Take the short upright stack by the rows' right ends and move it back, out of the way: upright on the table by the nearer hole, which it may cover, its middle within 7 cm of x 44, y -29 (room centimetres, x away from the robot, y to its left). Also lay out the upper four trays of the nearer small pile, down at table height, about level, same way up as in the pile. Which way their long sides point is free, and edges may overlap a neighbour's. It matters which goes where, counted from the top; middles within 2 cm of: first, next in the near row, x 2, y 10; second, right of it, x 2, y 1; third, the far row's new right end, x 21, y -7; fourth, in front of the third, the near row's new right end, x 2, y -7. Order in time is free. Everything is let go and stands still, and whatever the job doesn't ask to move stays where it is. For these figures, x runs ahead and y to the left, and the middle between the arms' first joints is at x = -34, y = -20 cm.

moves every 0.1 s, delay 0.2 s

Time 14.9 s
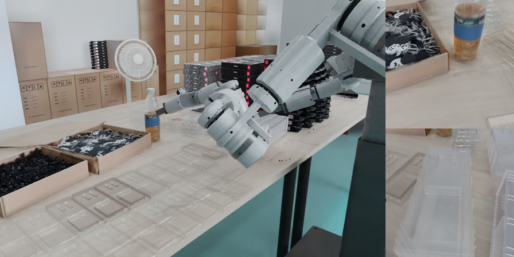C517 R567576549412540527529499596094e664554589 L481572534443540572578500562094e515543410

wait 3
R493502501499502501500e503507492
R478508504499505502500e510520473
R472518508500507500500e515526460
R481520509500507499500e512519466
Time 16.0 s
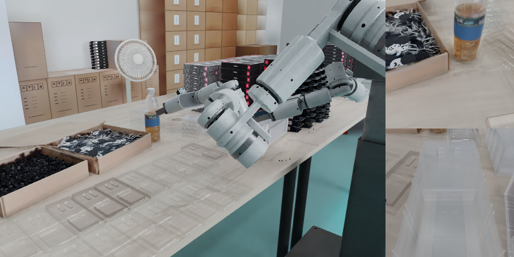C517 R558583550415540534537500593094e669563575 L481572534443540572578500562094e515543410

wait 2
R499505501
R498509501
R499512500
R500513500
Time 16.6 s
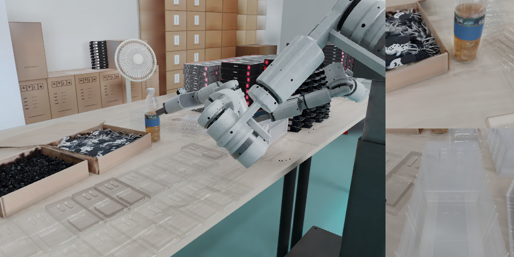C517 R557584550414539533536500593094e669563574 L481572534443540572578500562094e515543410

R501514500
R500514500
R500512500
R500510500
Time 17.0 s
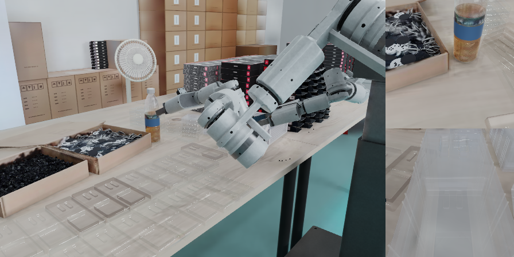C517 R557588550414539533536500593094e670564574 L481572534443540572578500562094e515543410

R500510500
R500506500500501500462
R501502500500501500462e502502496
R500500499500500500473
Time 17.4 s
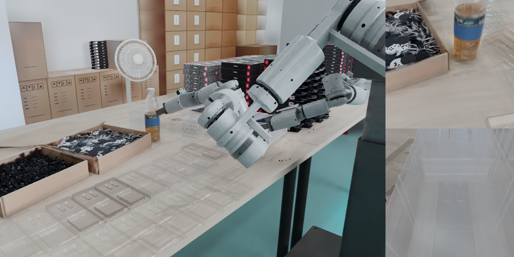C517 R557593550414539533536500593090e671565573 L481572534443540572578500562094e515543410

R500500500500500500484
R500500500500500500484
R500500500500500500484
R500494500
R500488500
R500490500
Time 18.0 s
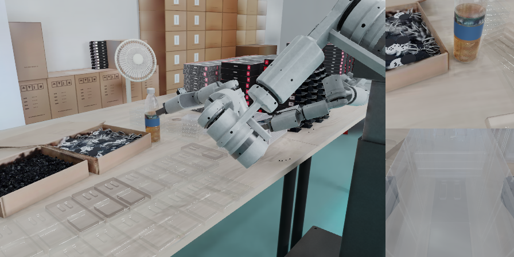C517 R557593550415539534537500593074e672565572 L481572534443540572578500562094e515543410

R500491500
R500489500
R500486500
R500486500
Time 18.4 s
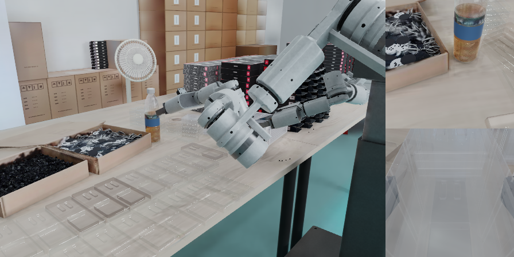C517 R558590550415540534537500593074e671565573 L481572534443540572578500562094e515543410

R499486500
R500487500
R500486500
R500486500
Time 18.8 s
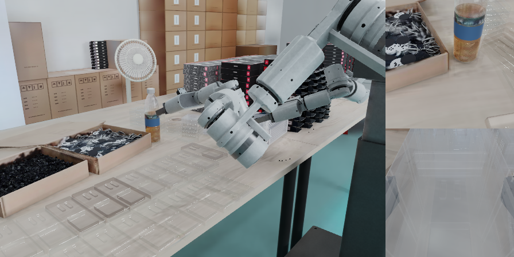C517 R558584550415540534537500593074e670564573 L481572534443540572578500562094e515543410

R500486500
R500487500
R499492500
R499498500
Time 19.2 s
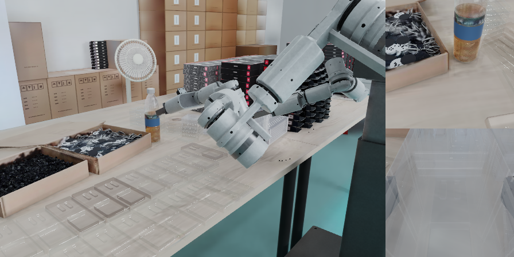C517 R558579550415540534537500593074e668562574 L481572534443540572578500562094e515543410

hold
hold
R495497507500502501490e499499500
R483489526500506505490e497498499
R469480552501511509490e494496498
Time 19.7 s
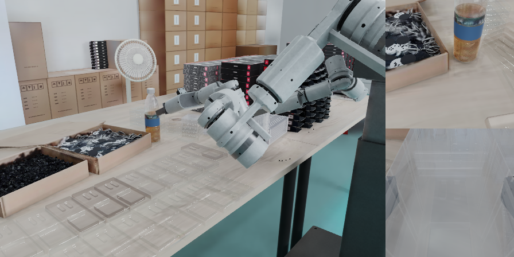C517 R557577551415540535538500593074e667562574 L481572534443540572578500562094e515543410

R462476574503515511490e490493497
R461473590505517512490e487490497
R468479596506517510490e486489496
R475485598506515508490e485488496
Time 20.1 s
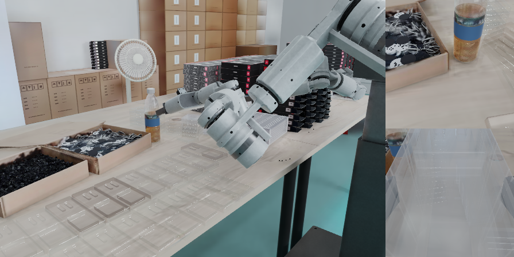C517 R544569576418527551553504584074e664560573 L481572534443540572578500562094e515543410

R482496590506512504490e485487498
R489507578505509501490e486487498
R493516561503505499490e487488499
R496522545501503497490e490490500
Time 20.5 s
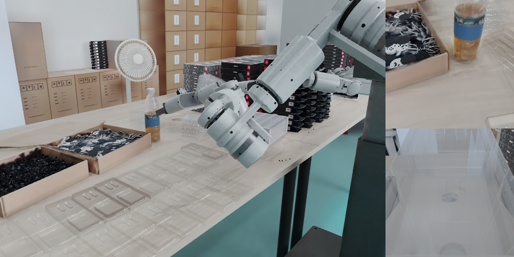C517 R534565616429515568569503572074e658555572 L481572534443540572578500562094e515543410

R497520530500501497490e491491499
R499514514e496496500
R500506504e499499500
hold
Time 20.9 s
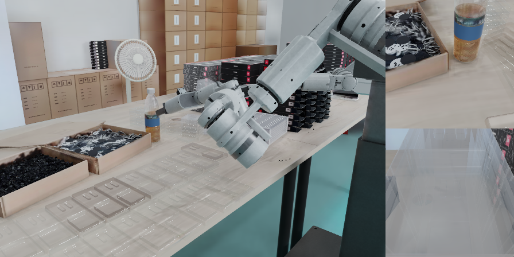C517 R532574633432516571572499569074e654551571 L481572534443540572578500562094e515543410

hold
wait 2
R500505500494500495490
R500511500489500490490
R500514499487500490490
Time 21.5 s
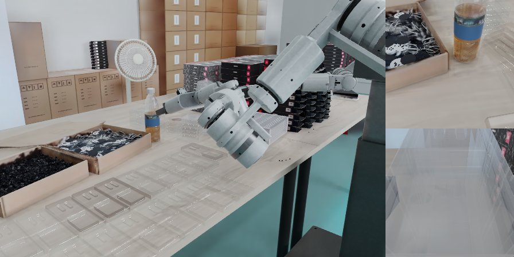C517 R532575634432519571572498569074e654550572 L481572534443540572578500562094e515543410

R500512500488501490490e491486513
R500512499493500495490e494489514
R500511501
R500514500
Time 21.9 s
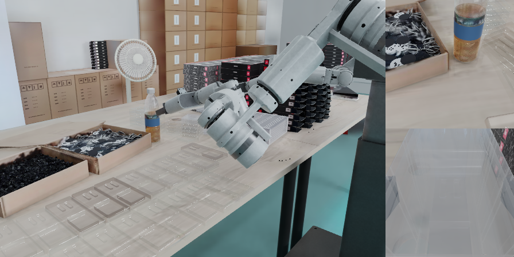C517 R532580633436539566572500569074e651547573 L481572534443540572578500562094e515543410

R500514500
R500508500
R500509500e498494506
R499512500e496492507
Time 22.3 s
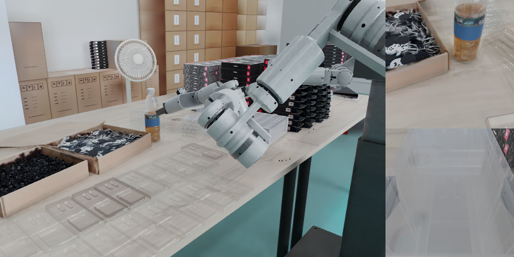C517 R532586633436540566572500570074e651546574 L481572534443540572578500562094e515543410

R500512501
R500513500
R500509500
R499505500
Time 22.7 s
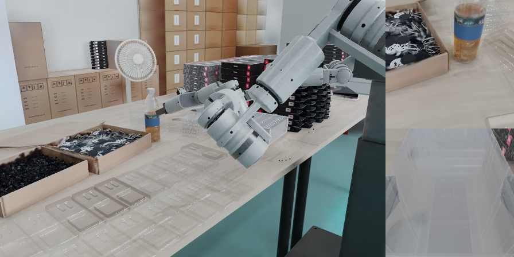C517 R532591633436540566572500569074e650545576 L481572534443540572578500562094e515543410

R499507500
R500505500500500499522
R500500499500500500522
R500500500500500500514
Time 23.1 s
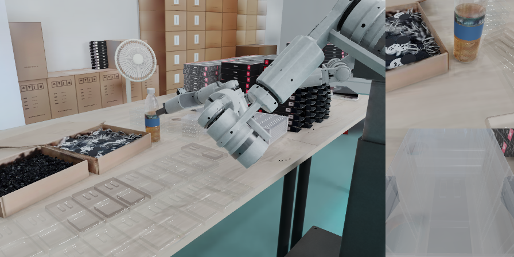C517 R532594633436540566572500569077e649543575 L481572534443540572578500562094e515543410

Re498495502
hold
hold
hold
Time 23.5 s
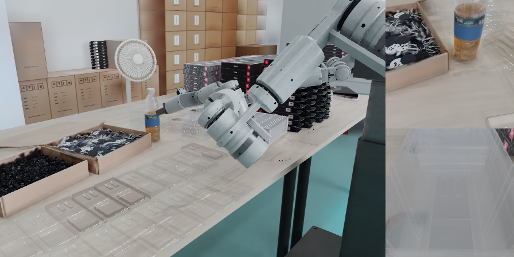C517 R532594633436540566572499570095e649542576 L481572534443540572578500562094e515543410

R500495500
R500489500
R500491500
R503493498
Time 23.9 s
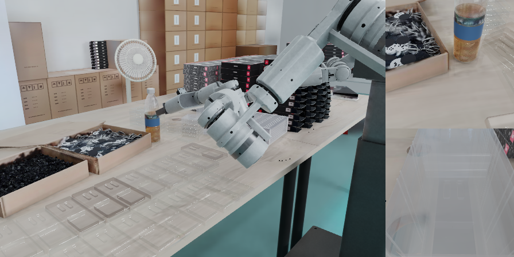C517 R531591632436539566572500570095e649543576 L481572534443540572578500562094e515543410

R504490496
R503494497
R504495496
R505492493e506505508
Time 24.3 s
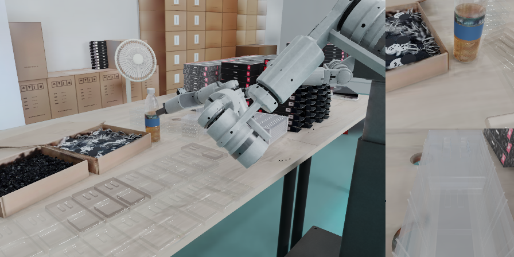C517 R532586632436539566572500570095e651546577 L481572534443540572578500562094e515543410

R507492492e507505510
R507492493
R507492493
R505495494
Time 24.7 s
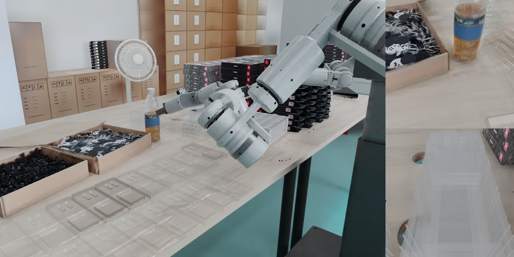C517 R534583629436539566572501570095e654548579 L481572534443540572578500562094e515543410

R505495494
R506493493
R506492492e504501508
R507492492e504500509
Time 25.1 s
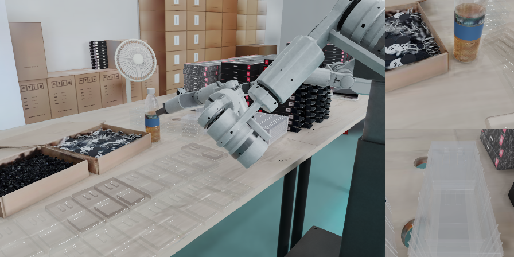C517 R537579627436539566572500570095e656551580 L481572534443540572578500562094e515543410

R507492493
R504495494
R502499497
hold
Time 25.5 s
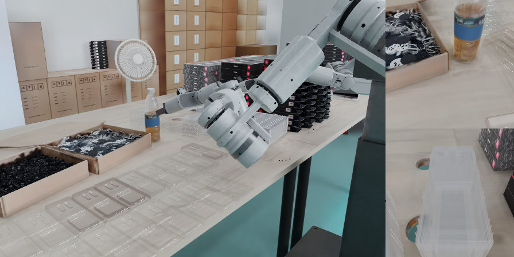C517 R539575624436539566572501570095e658552582 L481572534443540572578500562094e515543410

R500502499
R499501499
hold
hold
hold
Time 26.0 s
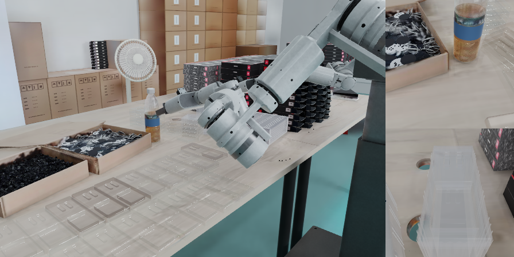C517 R540575624436539566572500570095e658552582 L481572534443540572578500562094e515543410

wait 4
L500501503e502503503
L500504513501499501500e507511513
L502508525502497502500e514521528
L506511535502495502500e523528540
L511514541502494501500e531530549
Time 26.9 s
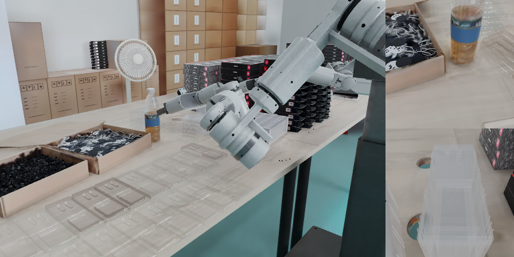C517 R540576624436539566572500570095e658552582 L481573539442539572578500563094e518546415

L518515544502494500500e537528552
L525516545501494499500e544525555
L531515543499495499500e547519553
L533513538498496498500e545512547
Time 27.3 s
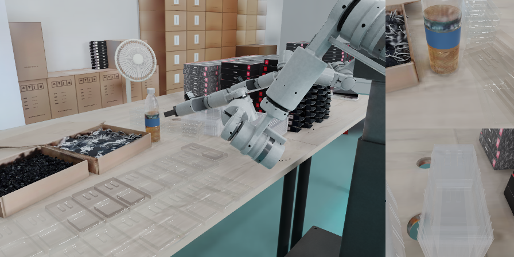C517 R540576624436539566572500570095e658552582 L487579556436536567572499569094e531557435

L533510532499497498500e541506539
L528506523499498499500e532503528
L518504514e520500518
L507501506e507500507
